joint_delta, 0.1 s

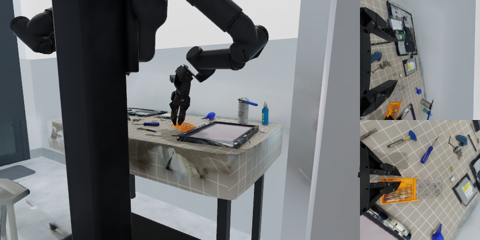R joints -21 -46 65 -129 -70 60 -40, 231 -41 38, 25 33 -91, 79 -61 0, 17. L joints 56 7 46 -160 24 48 -34, 266 335 257, 80 -20 -57, -24 -97 0, 108. Camera -715 -698 253, 81 55 -18, 56 -83 0

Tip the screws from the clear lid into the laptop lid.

R502501506507514493510501
